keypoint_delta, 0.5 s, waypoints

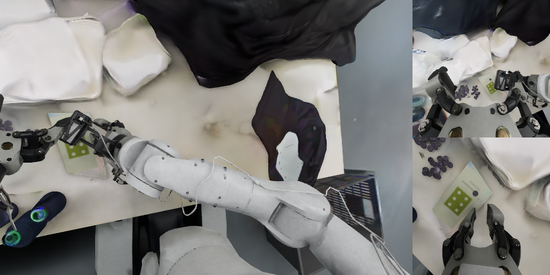R -64 680 11, -52 80 32, 53 1 85, 24. L -150 455 49, 22 59 78, 96 3 -29, 120. Camera 717, 33 94 -1, 94 -33 0

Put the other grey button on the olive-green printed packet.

R679466512532523483546525484
